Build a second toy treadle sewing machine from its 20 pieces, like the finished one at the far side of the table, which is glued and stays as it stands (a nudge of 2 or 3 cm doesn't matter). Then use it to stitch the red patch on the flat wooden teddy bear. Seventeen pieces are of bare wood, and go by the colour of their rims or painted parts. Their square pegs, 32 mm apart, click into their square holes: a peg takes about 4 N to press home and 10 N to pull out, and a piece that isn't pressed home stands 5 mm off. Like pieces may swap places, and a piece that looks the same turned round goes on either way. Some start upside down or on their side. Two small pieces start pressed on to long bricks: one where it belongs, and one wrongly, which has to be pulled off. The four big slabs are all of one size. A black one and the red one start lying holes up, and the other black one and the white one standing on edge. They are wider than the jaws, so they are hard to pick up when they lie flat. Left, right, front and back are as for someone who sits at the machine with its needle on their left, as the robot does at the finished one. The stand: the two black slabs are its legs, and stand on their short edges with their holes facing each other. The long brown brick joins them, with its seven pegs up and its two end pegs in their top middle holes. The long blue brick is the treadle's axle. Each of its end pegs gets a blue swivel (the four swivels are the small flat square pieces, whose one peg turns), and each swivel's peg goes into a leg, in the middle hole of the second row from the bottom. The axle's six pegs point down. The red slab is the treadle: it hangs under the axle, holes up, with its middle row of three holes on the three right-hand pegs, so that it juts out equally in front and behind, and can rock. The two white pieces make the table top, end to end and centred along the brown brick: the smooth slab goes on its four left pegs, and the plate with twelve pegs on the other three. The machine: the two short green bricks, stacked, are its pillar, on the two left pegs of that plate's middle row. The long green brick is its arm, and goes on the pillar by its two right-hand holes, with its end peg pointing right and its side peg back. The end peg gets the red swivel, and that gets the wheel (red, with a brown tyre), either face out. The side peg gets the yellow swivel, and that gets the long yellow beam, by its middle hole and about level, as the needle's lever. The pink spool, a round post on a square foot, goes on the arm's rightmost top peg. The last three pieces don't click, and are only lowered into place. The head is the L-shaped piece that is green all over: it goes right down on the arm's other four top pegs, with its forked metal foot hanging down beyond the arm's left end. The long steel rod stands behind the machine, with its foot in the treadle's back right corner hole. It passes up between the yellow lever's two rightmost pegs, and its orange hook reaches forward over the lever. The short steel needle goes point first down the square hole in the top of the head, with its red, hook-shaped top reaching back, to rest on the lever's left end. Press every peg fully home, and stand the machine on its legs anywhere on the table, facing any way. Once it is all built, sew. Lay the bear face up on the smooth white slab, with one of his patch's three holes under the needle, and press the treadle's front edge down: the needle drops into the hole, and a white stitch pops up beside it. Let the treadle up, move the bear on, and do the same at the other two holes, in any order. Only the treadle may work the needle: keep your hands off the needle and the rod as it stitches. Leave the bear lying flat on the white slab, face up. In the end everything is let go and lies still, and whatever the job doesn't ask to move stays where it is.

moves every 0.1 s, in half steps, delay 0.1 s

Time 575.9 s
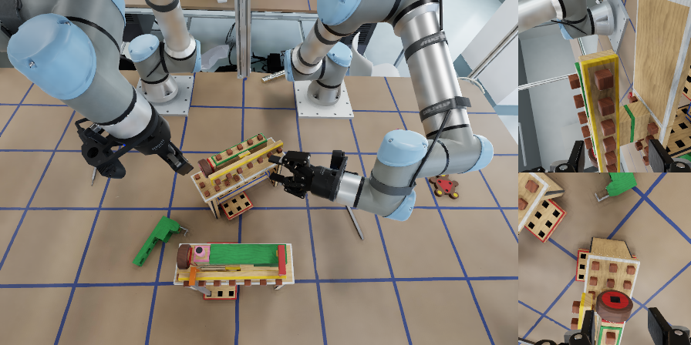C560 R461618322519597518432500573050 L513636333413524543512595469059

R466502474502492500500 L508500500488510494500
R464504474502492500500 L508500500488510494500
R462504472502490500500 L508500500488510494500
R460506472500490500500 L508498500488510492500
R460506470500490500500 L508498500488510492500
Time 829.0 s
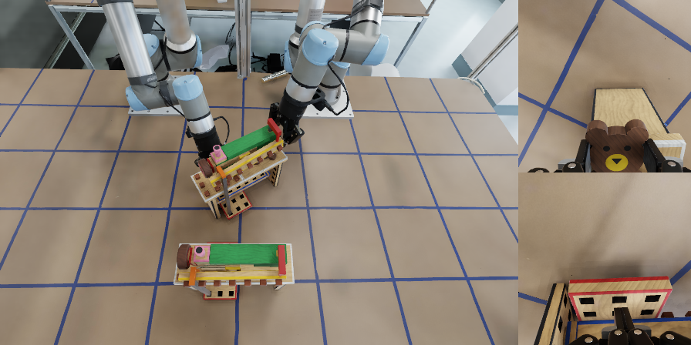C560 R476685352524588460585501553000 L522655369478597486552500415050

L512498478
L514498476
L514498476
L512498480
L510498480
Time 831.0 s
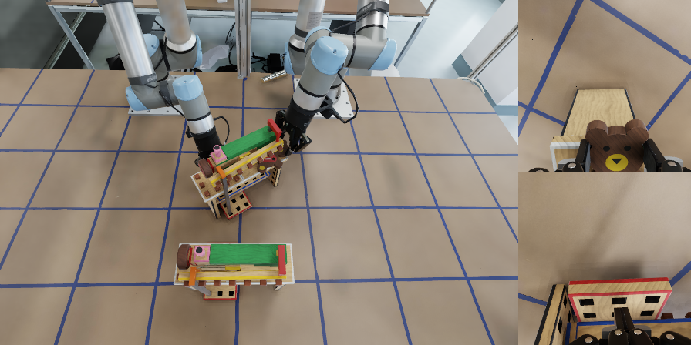C560 R475685352524588460585500553000 L526655361479597486553500415050

L504498492
L502500494
L502500494
L502500496
L502500496
L502500496
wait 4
R500508500
R500514500
R500518500
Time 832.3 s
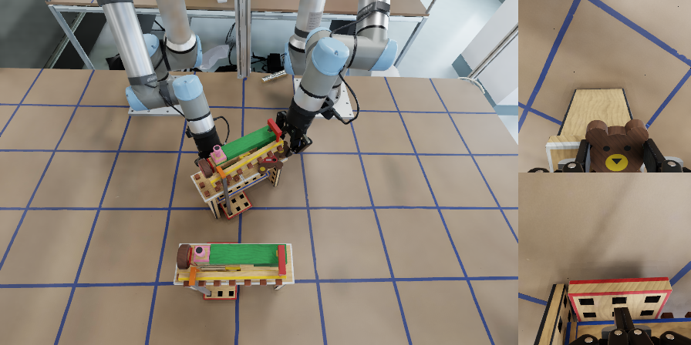C560 R476685352524588460585500553000 L527655360479597486553500415050

R500522500
R500524502
R500524502
R500522502
R500520502
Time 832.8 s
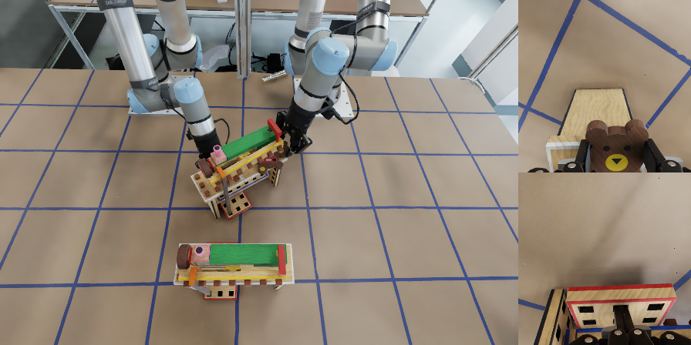C560 R476689351524588460585501553000 L527655360479597486553500415050

R500518502
R500518502
R500516502
R500516502
R498514502
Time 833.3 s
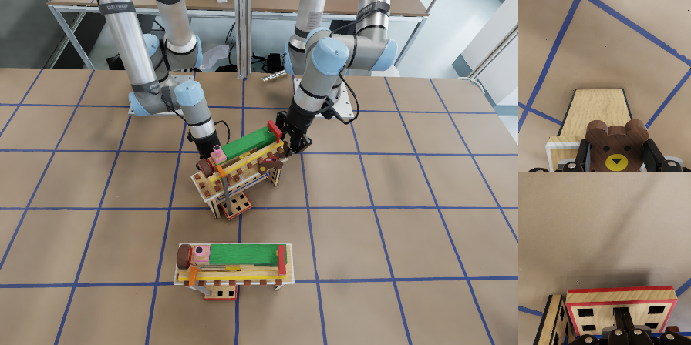C560 R476691351524588460585501553000 L527655360479597486553500415050

R498514504
R498512504
R498512504
R498512504
R500512502
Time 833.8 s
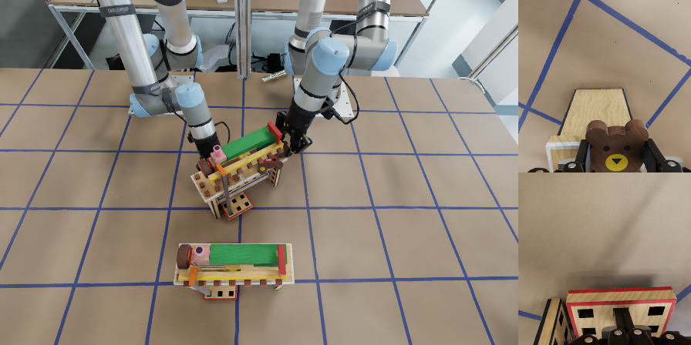C560 R476692351524588460585501553000 L527655360479597486553500415050

R500512502
R500512502
R500512502
R498512504
R498514504
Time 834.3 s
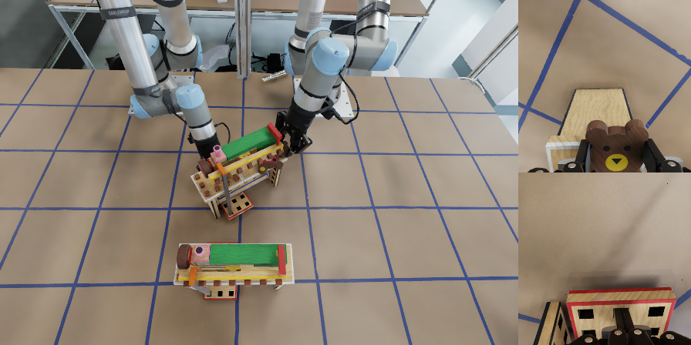C560 R476693351524588460585501553000 L527655360479597486553500415050

R498512504
R498510504
R498508504
R498506504
R498504502
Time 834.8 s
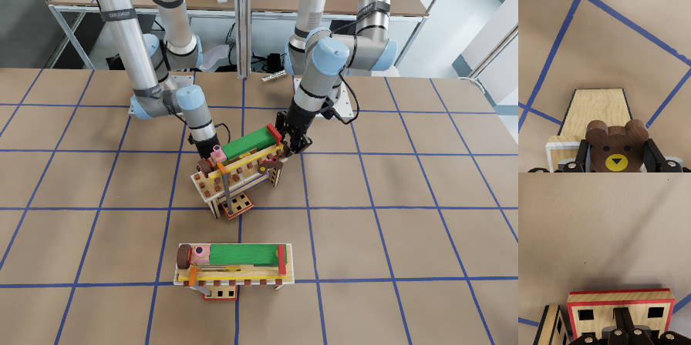C560 R476694351524588460585501553000 L527655360479597486553500415050

hold
hold
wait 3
R502490500
R502480500
R502470500
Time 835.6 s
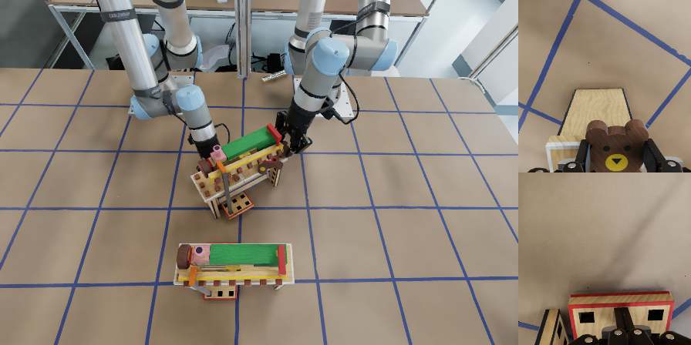C560 R475695352524589460585500553000 L527655360479597486553500415050

R502462498
R502458498
R502458498
R502458498
R502460498
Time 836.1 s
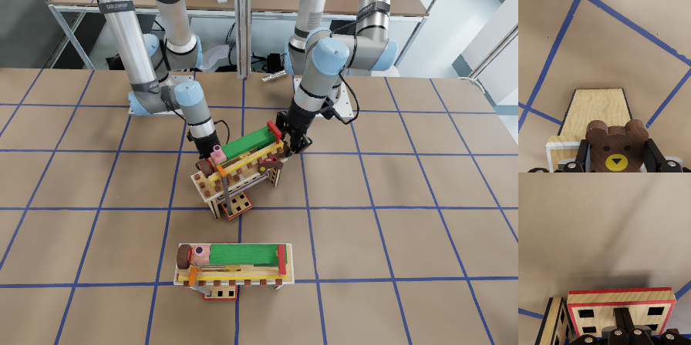C560 R475689352524589461585500552000 L527655360479597486553499415050

R502468498
R502478498
R502486498
R502490498
R502494498
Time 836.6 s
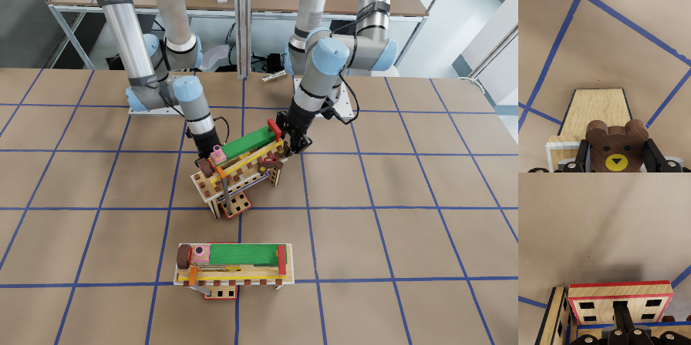C560 R475686352524589461585500552000 L527655360479597486553499415050

R502494498
R502496498
hold
hold
hold
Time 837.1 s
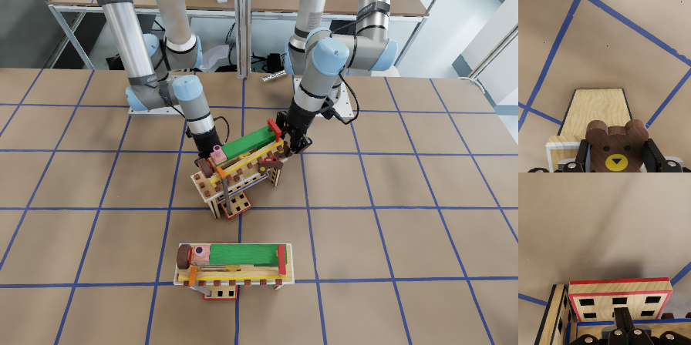C560 R476685352524588460585500553000 L527655360479597486553499415050

hold
L500500498500500500529
L500500498500500500529
L500500498500500500529
L502500498500500500529
L502500498500500500525
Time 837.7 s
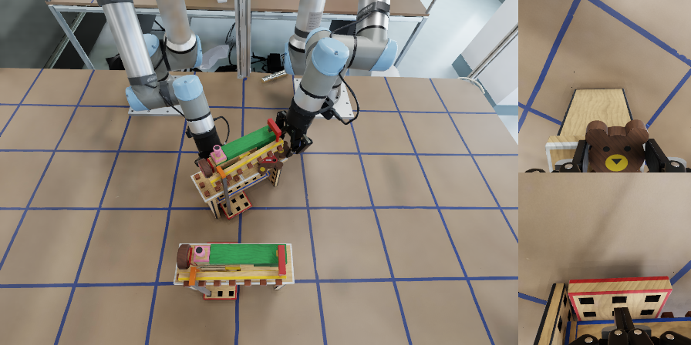C560 R476685352524588460585500553000 L527655360479597486553500415061

L502498498500500500510
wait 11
R496486506 L502484502
R494472512 L506466504
R488444520 L520436508
R482424526 L534408512
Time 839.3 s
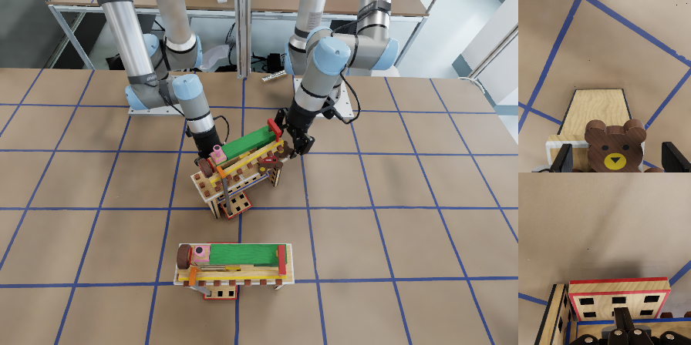C560 R475684353524589460585500553000 L527653361479597487553500415079

R478424522500500498540 L542416510498500500510
R478432518500500498540 L546430510498500500509
R478442512500500498540 L546448506498500500510
R478450508500500500540 L546462504500500500509
R478456506500500500540 L544468504
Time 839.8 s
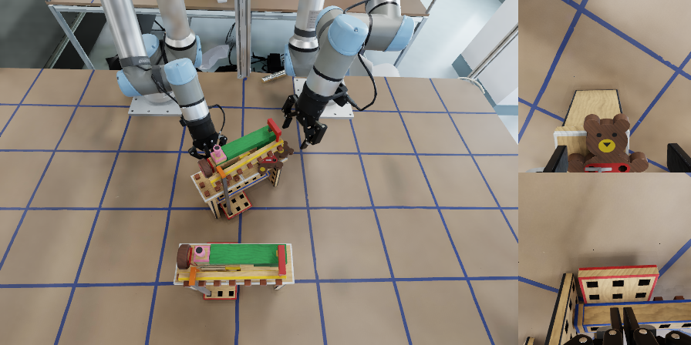C560 R472674355525588460585500552022 L534643362479597486553500415088

R478458506500500500540 L544472502
R480458504500500500540 L544474502
R482462504500500500540 L540476502
R482462502498500500540 L540478502
R480462500498500500535 L542480502
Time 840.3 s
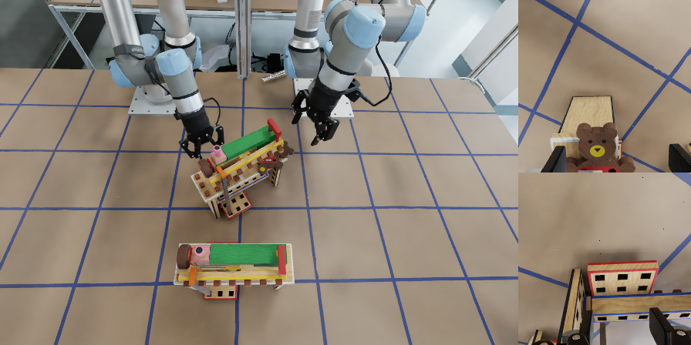C560 R469668356524589461585500552067 L540639362479597487553500415088

R478462500498500498520 L544482502
R476460498498500498510 L546482502
R476460498500500498507 L548482502
R476460498 L548482500
R476460498 L548482500
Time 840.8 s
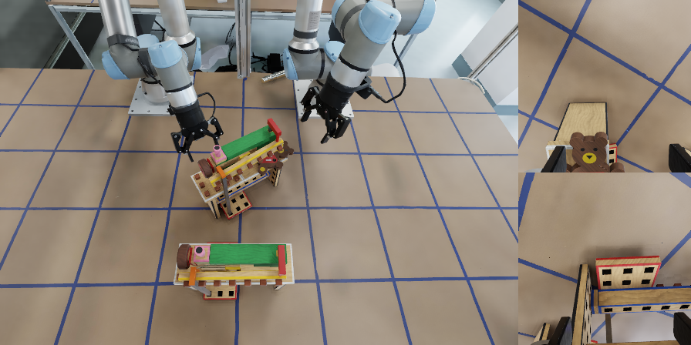C560 R466663357525588460585500552088 L546637362479597487553500415088

R478462498 L544482500
R476462498 L532486500
R474460498 L520490500
R472458498 L512494500
R472458498 L506496500
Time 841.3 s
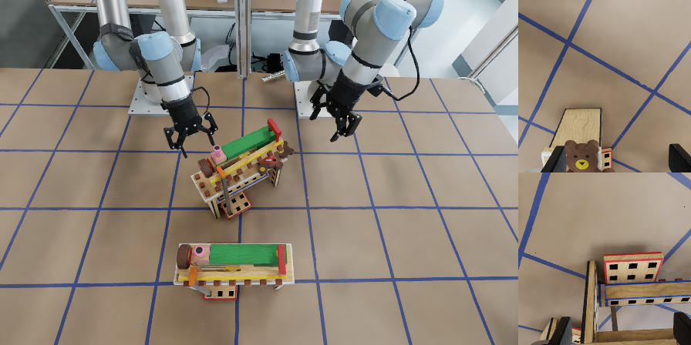C560 R462658357525589461585499552088 L552635362479597487553500415088

R472458498 L504496500
R472458498 L502498500
R474460498
R480466498
R480470498
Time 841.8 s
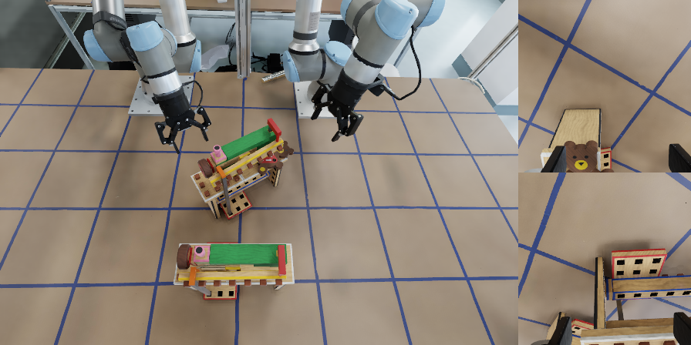C560 R457652357525589461585499552088 L552635362479597487553500415088

R482472498
R482472498
R484474498
R486474498
R486476498
